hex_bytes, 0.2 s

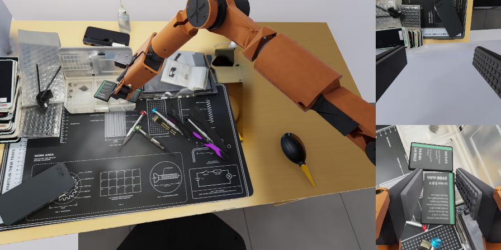R -103 538 340, -48 87 11, 23 0 97, 38. L -325 268 140, 2 100 -3, 11 -3 -99, 73. Camera 608, 12 90 41, 99 -13 0

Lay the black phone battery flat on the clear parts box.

7F08108B58018067FA8FA800800800800800800000
